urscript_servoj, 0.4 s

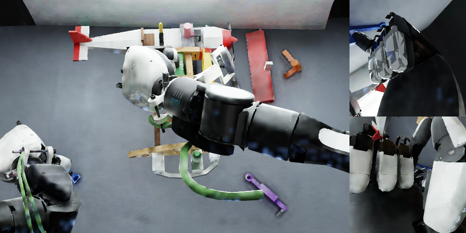R joints -14 -94 76 -53 -24 -60, 519 52 147, 14 -14 -98, -54 -84 4, 1, tips 38 85 66, 40 59 70, 25 72 4, 40 72 -9, 54 69 -26. L joints 48 -66 57 -103 -78 96, 426 292 17, 56 -43 -71, 61 79 0, 14, tips 31 -89 67, 31 -50 67, 17 -69 6, 31 -69 -8, 46 -70 -20. Camera 169 52 745, 44 0 -90, 0 -100 0
servoj([-0.2507, -1.6354, 1.3313, -0.9221, -0.4230, -1.0509]) # right
rq_move(252) # right
set_thumb([0.038, 0.085, 0.066]) # right
set_index([0.040, 0.059, 0.070]) # right
set_middle([0.025, 0.072, 0.004]) # right
set_ring([0.040, 0.072, -0.009]) # right
set_little([0.054, 0.069, -0.026]) # right
servoj([0.8417, -1.1584, 0.9989, -1.7959, -1.3648, 1.6821]) # left
rq_move(218) # left
set_thumb([0.031, -0.089, 0.067]) # left
set_index([0.031, -0.050, 0.067]) # left
set_middle([0.017, -0.069, 0.006]) # left
set_ring([0.031, -0.069, -0.008]) # left
set_little([0.046, -0.070, -0.020]) # left

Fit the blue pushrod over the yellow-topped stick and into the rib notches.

servoj([-0.2323, -1.6313, 1.3411, -0.9113, -0.4433, -1.0149]) # right
rq_move(146) # right
set_thumb([0.038, 0.090, 0.067]) # right
set_index([0.040, 0.056, 0.072]) # right
servoj([0.8175, -1.1287, 0.9702, -1.8046, -1.3708, 1.7059]) # left
rq_move(255) # left
